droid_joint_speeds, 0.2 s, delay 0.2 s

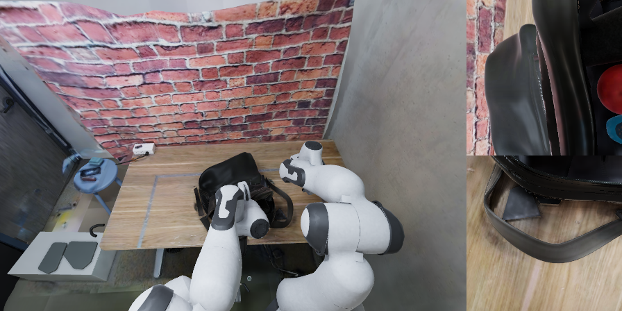R joints -14 7 4 -130 -1 137 -70, 523 -343 220, -1 0 -100, 96 28 -1, 77. L joints 32 -29 -72 -150 47 166 36, 407 -44 278, 74 14 -66, -65 -11 -75, 27. Camera -71 -5 1165, 65 0 -76, -4 -100 -3

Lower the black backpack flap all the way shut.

[0.01, 0.01, -0.01, 0.01, 0.00, 0.00, 0.00, 0.00, 0.33, -0.32, -0.51, -0.11, 0.08, 0.38, -0.39, 0.46]
